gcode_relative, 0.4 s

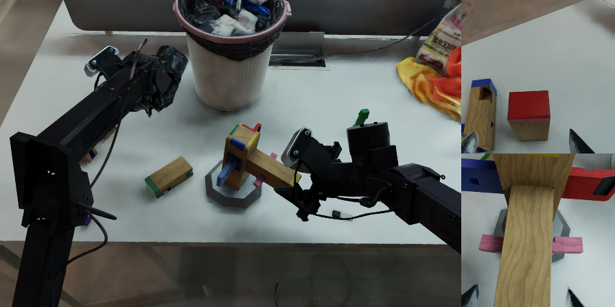R 364 -88 132, 35 68 -64, 89 -46 -1, 60. L 534 305 149, 36 78 -50, 91 -42 0, 63. Camera -2 12 716, 58 2 -81, 6 -100 2

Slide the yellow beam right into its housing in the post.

T1 G91 G1 X-0.9 Y-0.6 Z-6.7 A0.2 B0.1 C-0.3 S58.4
T2 G91 G1 X0.0 Y0.0 Z0.0 A0.0 B0.0 C0.0 S63.9
